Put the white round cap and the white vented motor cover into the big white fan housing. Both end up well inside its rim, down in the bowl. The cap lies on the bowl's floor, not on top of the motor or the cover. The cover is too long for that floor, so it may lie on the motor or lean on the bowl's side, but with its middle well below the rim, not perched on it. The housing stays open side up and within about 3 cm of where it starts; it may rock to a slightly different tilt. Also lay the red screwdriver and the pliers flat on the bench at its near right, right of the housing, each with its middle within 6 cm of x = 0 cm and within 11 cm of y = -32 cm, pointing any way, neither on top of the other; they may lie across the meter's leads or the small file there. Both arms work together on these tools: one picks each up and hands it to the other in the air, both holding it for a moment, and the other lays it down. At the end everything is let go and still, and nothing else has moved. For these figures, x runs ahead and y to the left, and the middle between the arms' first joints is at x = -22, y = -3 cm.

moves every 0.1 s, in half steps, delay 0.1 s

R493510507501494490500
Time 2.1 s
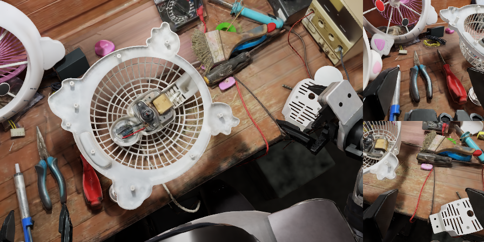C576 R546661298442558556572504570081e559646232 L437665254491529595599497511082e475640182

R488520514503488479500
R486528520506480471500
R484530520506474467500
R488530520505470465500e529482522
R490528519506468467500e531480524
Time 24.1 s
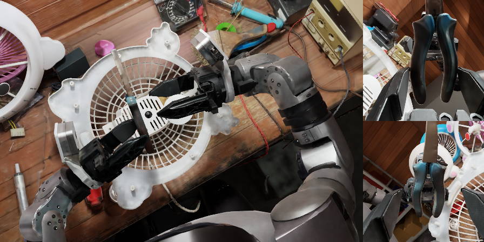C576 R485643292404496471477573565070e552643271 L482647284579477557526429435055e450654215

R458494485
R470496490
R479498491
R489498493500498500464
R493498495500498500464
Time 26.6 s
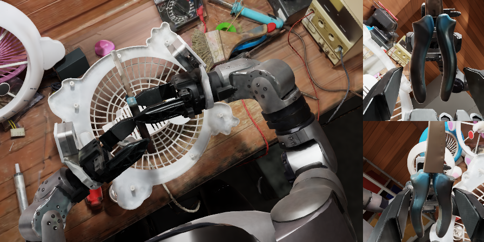C576 R479642290405500470479572566051e548644272 L482648284579477556526429435072e449654214

R544518541520500469490 L445498467482484516500
R542524547521500463490 L451498462477482523500
R543528549521500461490 L455500466477480525500
R545532551521502461490 L455508468477480525500
R547532550523502461490 L456512470477480525500
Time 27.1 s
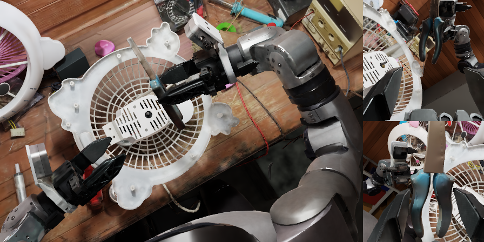C576 R489645299408527470494563578051e554635278 L471650277574499568544425451072e444648204

R549534550525502462490 L454518472477480527500
R551536552527504462490 L454524472475480527500
R555540551528504464490 L454530472475480527491
R557540551530502464490 L454534474475480527491
R559546551530500464490 L454540476475478527489
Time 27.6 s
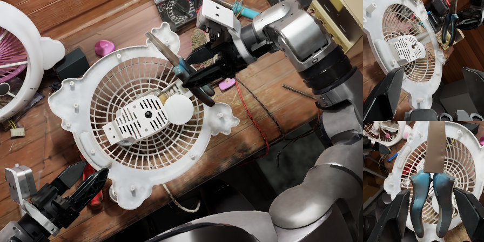C576 R499653309420557479509546588051e557626282 L462656270560527575565429474067e443642195

R563550550530500464490 L454542476475478527493
R545534536521500475490 L468528484482486518500
R547534536521498477490 L468532486484488520493
R553540537523496477490 L466540484483486520493
R553538537521498477490 L470538484483486520500
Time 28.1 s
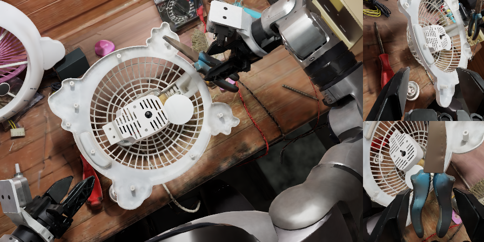C576 R509661316434574487513528595051e558624282 L455664266545547576578438492053e444640191

R559540533521496477490 L472540488483486520493
R567544532521492475490 L474546487481484521494
R564540530521492477490 L476546487482486518500
R568542523519488475490 L481548492483486520494
R575544520519484473490 L481554496481484523494
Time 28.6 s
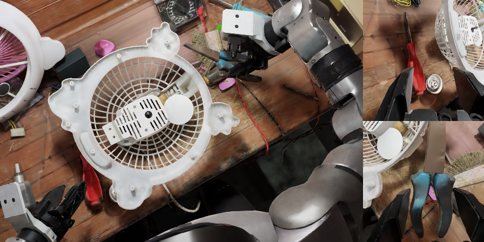C576 R520671321448585494508512599051e559624281 L449673265529562573586450508044e445641191

R567538517515486476490 L486546498482486518500
R568540509513482476490 L492538497484490516500
R573544503510476472490 L494534497486492514500
R559534502507484479490 L496524497491494509500
R558532496505482477490 L495514495495496505500
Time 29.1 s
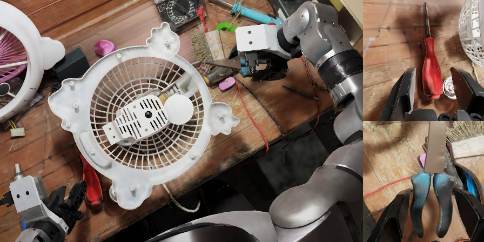C576 R533680322463593494492503600051e560624280 L448681266515571569590462520040e447644193

R559534492505476475490 L495506495
R552526495505482479490 L495504495
R550526493503482479490 L497502494
R546524494504482481490 L497502494
R552526493503482479490 L496502497
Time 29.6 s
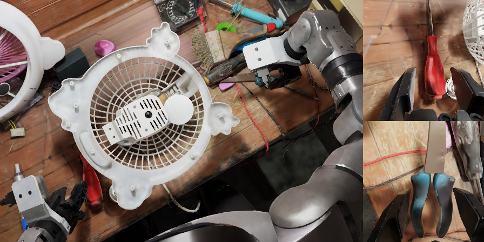C576 R541685319477597491475503597051e559625280 L447682265513572568591464521040e448645193

R536516497504490485490
R524518501504494487490
R521522503507498489490
R521522503507498489490
R521520503507500489490
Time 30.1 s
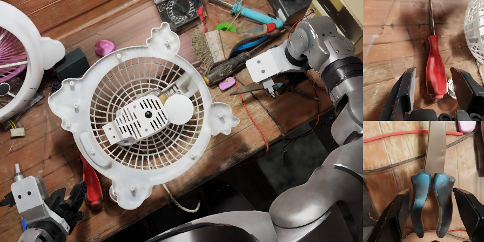C576 R545690318486599491466503594051e559626280 L447682265513573568591464522040e448644193

R519516504505500489490
R519514504505500491490
R517512504505502491490
R517512504505502493490
R515514504505502493490
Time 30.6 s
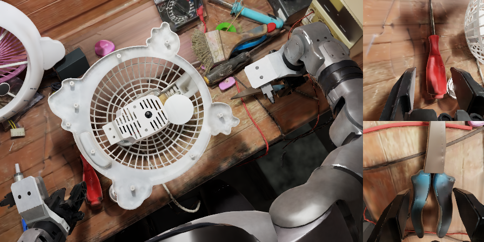C576 R546693318490599494463502593051e559627280 L447682265513573567591464522040e448644193

R513510504505502493490
R517506504503504494490
R517502504501504494490
R519502504501504496490
R518502502501504496490
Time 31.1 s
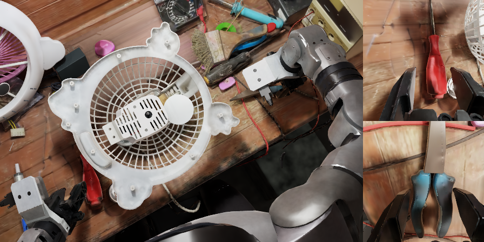C576 R546694318491599495462501593051e558628280 L447682265513573567591464522040e448644193

R514502502501504496490
R514502502501504496490
R512502500
R508502501
R506500499
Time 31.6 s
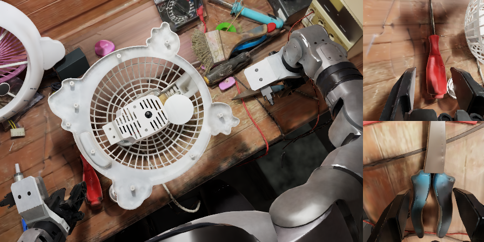C576 R547694319492600496463501593051e558628280 L447682265513573567591464522040e448644193

hold
hold
hold
hold
R498500500500500500514 L508510511498500502500
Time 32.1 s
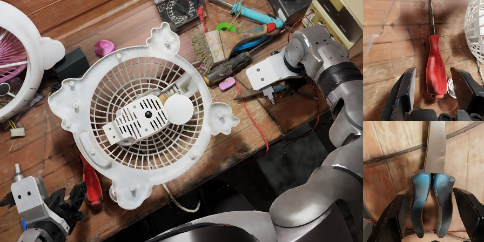C576 R548694319493600496464501593051e559628280 L447682265513573567591464522040e448645194

R498500500500500500512 L513522522497498504500
R498500500500500500509 L521538534495496505500
R496500501 L521544536494496503500
L516534526
R498492502 L511530523
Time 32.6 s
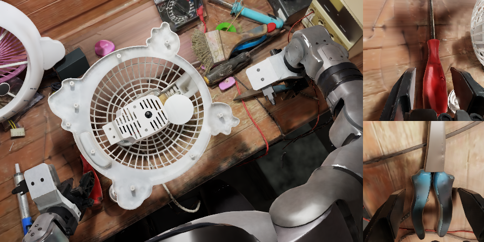C576 R548694319493600496465501594062e559627280 L449688271509575566591467525040e449649199

R500486502 L509528523
R500486502 L509520521
R501482504 L508510513
R502480502 L507504509
R502478502 L507500509
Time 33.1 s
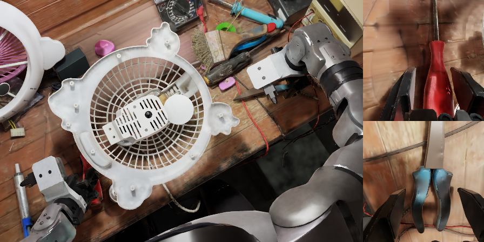C576 R549692319494600496464502593062e560626279 L450693273508576565591468526040e450651202

R500482502 L507500509
R498486502 L507498509
R500486502 L507500509
R501486504 L507500507
R500486502 L507500507
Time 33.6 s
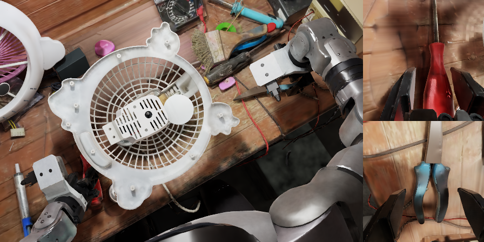C576 R549689319494600496464502593062e561625279 L450693274508575565591468526040e450651203

R500488502 L507500505
R498490502 L507500505
R498494502 L506500503
R498496502 L504502501
hold
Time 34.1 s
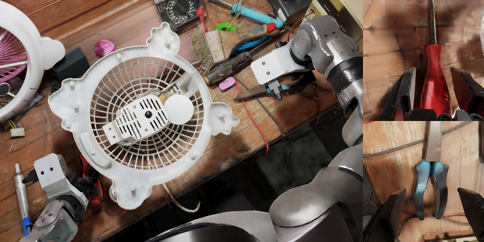C576 R550687319494600496463502593062e562624279 L450693275509575566591467525040e450652203

R500496502
hold
hold
hold
hold
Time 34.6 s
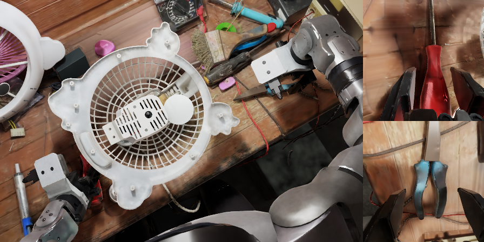C576 R550687319493600496464501593062e562624279 L450693275509575566591467525040e450652204

hold
R493492491497504510500 L496504499498500500472
R485484482495510523500 L490506499498500500472
R472474471490512534500 L490502499500498502484
R460466469489512542500 L490502499500498502484
R447460467488512544500 L485484494500498502484
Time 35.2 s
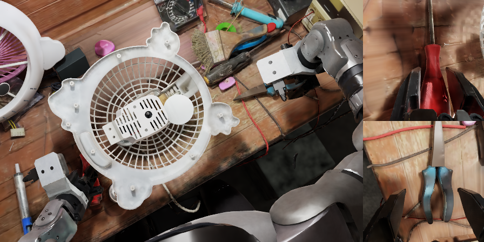C576 R548685315480598492470502596062e565623276 L451693276510574566591466524029e450651204

R441456467486512544500 L479468491
R440458472485512538500 L466446486510498499490
R444460475486512532500 L458428487523498493490
R449464477488512528500 L450422486529498492490
R447466477485510526500 L454410500533498490490
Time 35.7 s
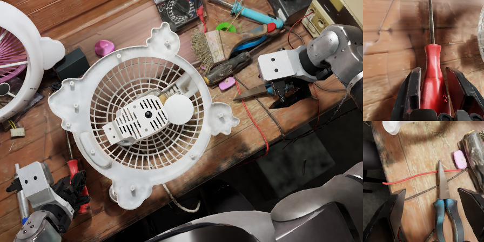C576 R537677308453587485479505598062e569621272 L445687271511573568590464524029e447648199

R445464481485510526500 L457404508535498489490
R447464481483510524500 L461400509535498487490
R466476484488508518500 L471428508525498493490
R466478486486508516500 L489430522523500493490
R460474487484508518500 L502424534525502491490
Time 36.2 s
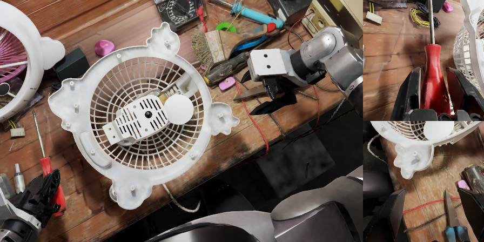C576 R527670303439577480484513598062e570620271 L439672270517558580586452517029e444642194

R450468484481510521500 L509412541527502488490
R462476489486506516500 L506436528519502491490
R464478489486506516500 L521448534517504492490
R460476489484506518500 L530450542519504489490
R454470486481506521500 L544444555522508487490
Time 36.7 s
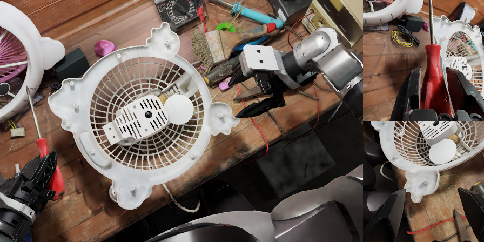C576 R519666301429566475488524596062e569621271 L442660278523545587582443508029e442644198

R467476492486506514500 L531460536517506490490
R466476490484506514500 L537466537519506487490
R460474489480506519500 L546468544524506485490
R458474487479506521500 L551464548526508486490
R456472486475508523500 L552470544528510484490
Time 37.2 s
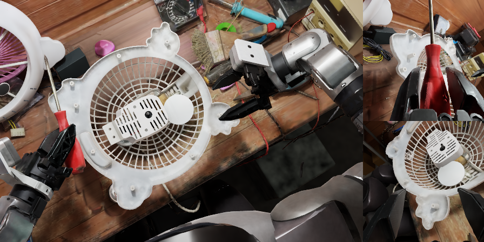C576 R512661298421553470489536593062e568623272 L452653288532529590575434494029e444649206

R452470484469508526500 L558472543534512481490
R449466480465508529500 L559472537537514477490
R451468482463508529500 L558470529537514477490
R455468482463510527500 L553468517535514477490
R455470482463510527500 L550466512537516475490
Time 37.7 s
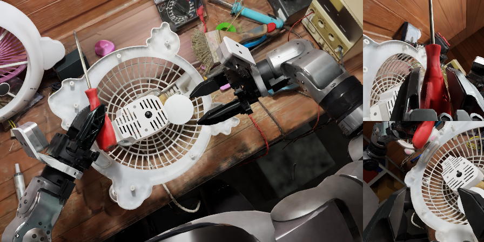C576 R501655293411529465485555582062e565628273 L465648295544501590561426471029e451655211

R459470481463510527500 L543462502535516475490
R461472479467508527500 L536464499533514475490
R472478486476506519500 L526468499526510482490
R478482489484504514500 L520472497522510483490
R483486490487502512500 L518472496520510485490
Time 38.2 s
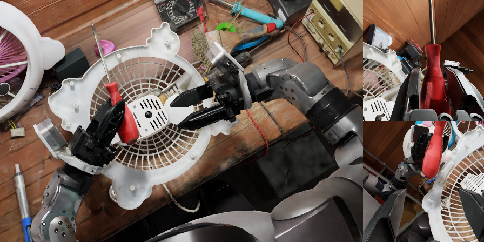C576 R494650290406506467480570568062e563634271 L473644295551475583543424451029e457657214

R485488490487502512500 L516472496520508483490
R487488492489502509500 L514474496517506488490
R491490495493500507500 L510478499513504492490
R493494495497500504500 L508480499513504492490
R496496497 L508480497513506492490
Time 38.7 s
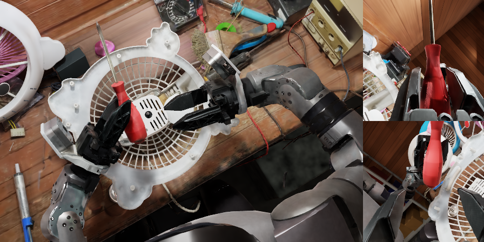C576 R492649289405498468478574564062e562636270 L476641295552463577533425442029e459657215

R496496497 L510478497513506492490
R496494497 L510478497513506492490
R496496497 L508478497513504490490
R498496498 L506482497509502493490
L502484500508500497490
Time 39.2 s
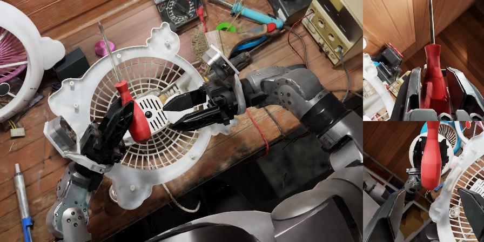C576 R491648288405497468477574563062e562636270 L478639294552456573527427437029e460658216

L502486500508500499490
L500486500506500499490
L502486500
L502488498
L500492500
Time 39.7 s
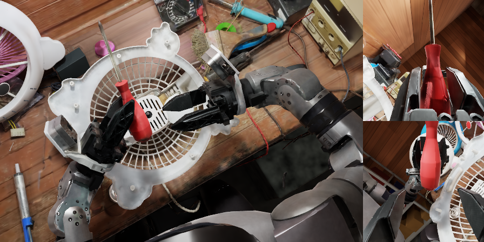C576 R491648288405497468477574563062e562636270 L478638294552455572527428436029e460658216

L498494500
L498498500
hold
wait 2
R485500494
R472496488500496498500
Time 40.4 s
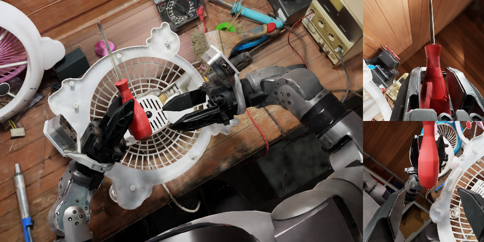C576 R491648288405497469477574563062e561636270 L478637294552454572526429435029e460658217

R455494482
R447496479499496496500
R451498478
R459500481
R472500486
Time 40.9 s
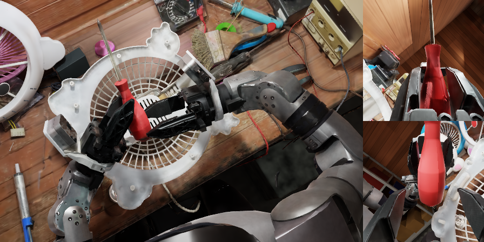C576 R481647285406498467477574563062e557639271 L478637294552454572526429435029e460658217

R481500490
R489500495500498500460
R494500497500498500460
R497500496500498500469
R500500498500498500485
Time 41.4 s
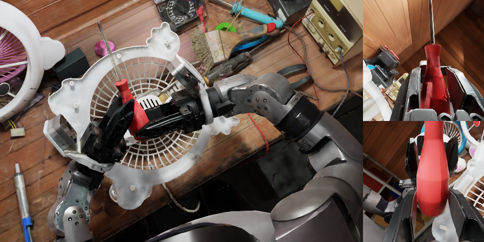C576 R478647284406498467477574563033e555640271 L478637294552453572526429435029e460658217

R500500498500498500485
R500500498500498500485
R500500498
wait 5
L502500500500500500517
L502500500500500500517
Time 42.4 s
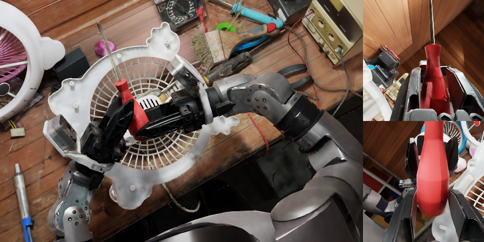C576 R478647284406498466476574563033e555640272 L478637294552453572526429435030e460658217

L500500500500500500513
hold
hold
hold
hold
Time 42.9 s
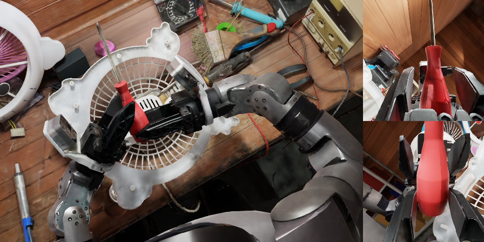C576 R478648283406498466476575562033e556640272 L478637294552453572526429435045e460658216

R515500508505498495490 L483502492
R532502516511496491490 L468502486
R550514530517494480490 L464510468500502516500
R560522541523494473490 L468520456498504531500
R540520531516498480490 L481512466499504526500
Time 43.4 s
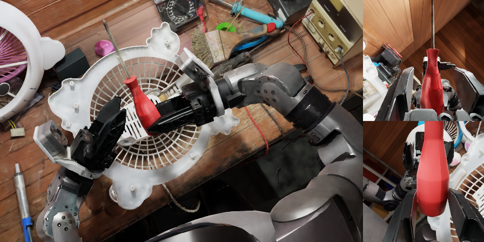C576 R484648287407509464480571568033e558636274 L474639291556458572529429435045e457656214

R542522531517498478490 L488514467500504528500
R549526536520498471490 L487520461500504534500
R563530546528498464490 L484530452498504545500
R566532544526498464490 L482530452500504546500
R568532543528500464490 L480530452500504546500
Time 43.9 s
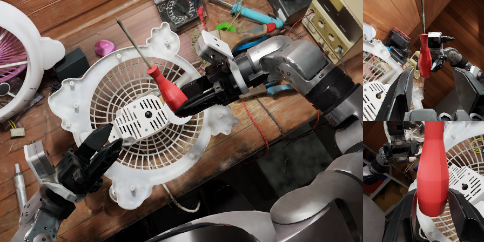C576 R495653295413534465492560579033e562628277 L472645281568476569544437436045e450652205

R570530543530500464490 L478532453500504546500
R572530541530500466490 L476534453500506546506
R574530541530500466490 L474534453500506548506
R578530540530500466490 L472536455500506548506
R582530538530500464490 L472536455500506546500
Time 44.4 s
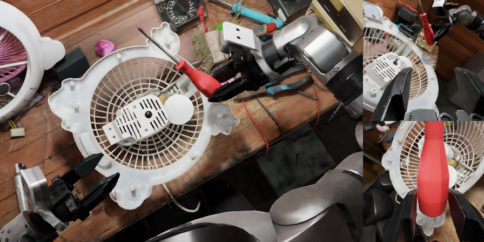C576 R510659303426562475504542591033e565620277 L468654270576503565558453434051e445645197

R558520527521500475490 L478524473500502532500
R558520527519500475490 L477526475500502532500
R567522532521500473490 L474532471499504536500
R564520528519500475490 L475530475498504533500
R566522530519500475490 L475534477498504533505
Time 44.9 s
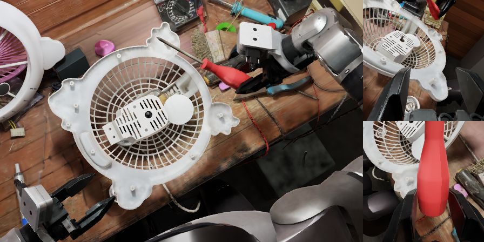C576 R523664309440579485508525597033e568616275 L465661262576523561565467432053e444640192

R575522533521498473490 L473540477498506534505
R571520531519500473490 L475540479496504531500
R574520529518496471490 L475544481496504533500
R581520530518494469490 L477550481495506535500
R576518528516496472490 L478546483494506533500
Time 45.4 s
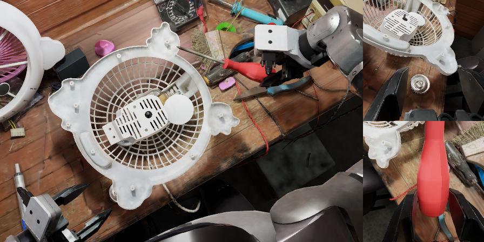C576 R536668314455589494506510599033e569615274 L462669258571540557568481429058e444638190

R580520526514494472490 L480550486494506533500
R586522527516490468490 L480558486495506535500e506506501
R578520522512492472490 L482550488494504531500e506506501
R575524516510486472490 L483538492495504525500
R578530514510482470490 L485532494497502523500
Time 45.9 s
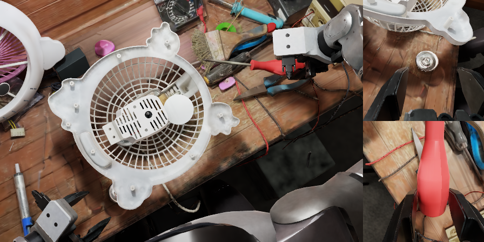C576 R550673318473596500498499600033e569615274 L460680255563558552567493426058e444639190

R568524511509486475490 L487524496498502516500
R566526499507482475490 L490512497499500510500
R565530491505478477490 L492506497
R559530488503480479490 L492502499
R551524485502482484490 L492502499
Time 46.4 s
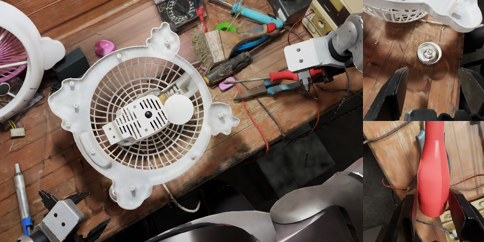C576 R561679319488599502481495598033e569617274 L459683255560563550566497425058e444639190

R544520480500484486490 L492502497
R542520478498486488490 L492500497
R538516481499490490490 L492500499
R534512485501492490490 L496500501
R530510486501494490490
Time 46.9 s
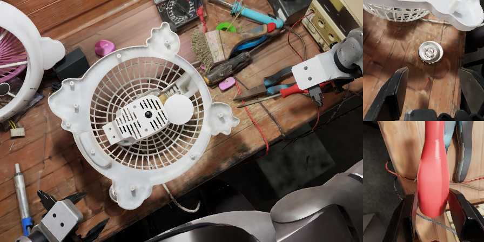C576 R567683315493600501468496595033e569618273 L458683255559563551566498425058e444639190

R529506490501496492490
R527504492499498492490
R527504490499498492490
R529506490499500492490
R527506490499498492490
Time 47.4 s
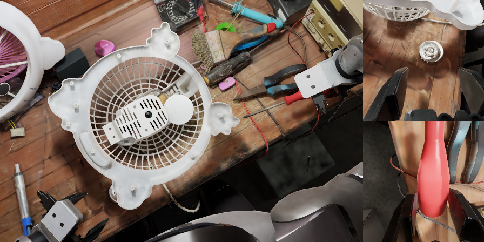C576 R569685313495600501463497593033e569618272 L458683255559563551566498425058e444639190

R525502493501500492490
R523502493499502494490
R522500495499504494490
R520498499499504494490
R520498499499504494490
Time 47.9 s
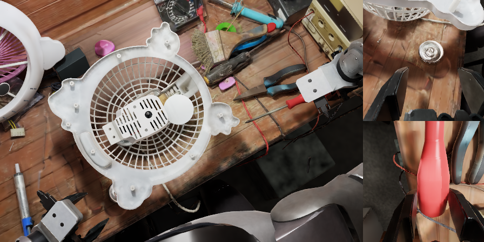C576 R569686312496600501461498592033e570618272 L458683255559563551566498425058e444639190

R520498497499504494490
R516500498
R510500499
R508500499
hold
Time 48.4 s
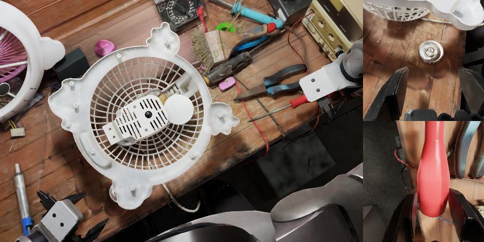C576 R572686312498600501462498593033e570618272 L458683255559563551566498425058e444639191

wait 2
R500514500 L509512507
R500526500 L518524516499500504500
R500536500 L533540524
R502536500 L542550527497502504500
R502528500 L542548525
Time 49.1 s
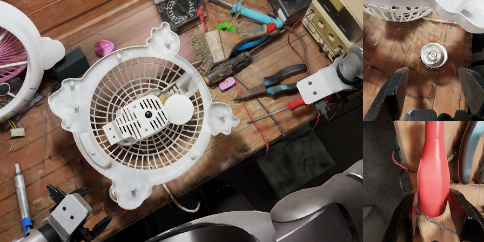C576 R571690312498600501462499593033e568621273 L461687259557564551567500425058e445642193

R504518499 L537542517
R504510497 L526530511
R500506498 L519520508
R498504498500498500514 L512510502
R498504498500500500512 L510504501
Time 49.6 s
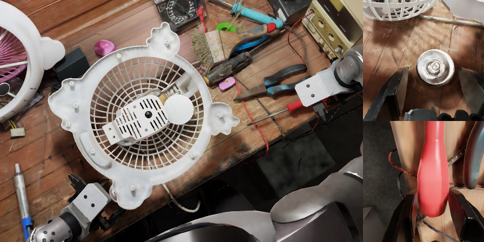C576 R572693312499600501462499593035e567623274 L466694262556566550566500425058e447647197

R498504498500500500508 L508502501
L508500501
L508500501
L506500501
L504500501
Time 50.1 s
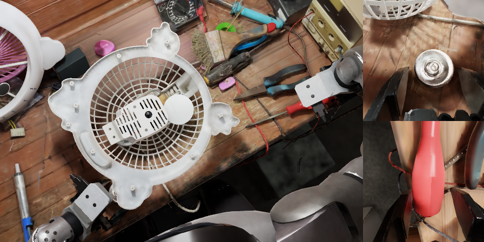C576 R572693312499600501462499593044e567623274 L467695262556566550566500425058e447647197

hold
R502484500
R504470501
R497444506497498508500
R489432509496496517500
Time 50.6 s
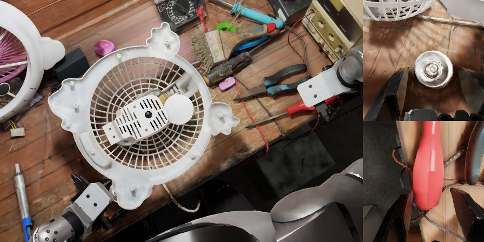C576 R573690312499600500462499592044e568621273 L467695262557566550566500425058e447647198

R487436508496496519500
R497444506498500514500
R503452506501502510500
R505458507503502510500
R505464505503502508500
